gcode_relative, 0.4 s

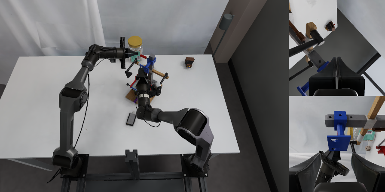R 400 -34 240, 100 7 1, 1 1 -100, 55. L 543 2 234, 31 -89 -35, 74 0 67, 0. Camera -142 -38 951, 50 -1 -87, -1 -100 1

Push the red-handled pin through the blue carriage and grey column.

T1 G91 G1 X0.0 Y0.0 Z0.0 A0.0 B0.0 C0.0 S56.4
T2 G91 G1 X0.2 Y0.0 Z0.5
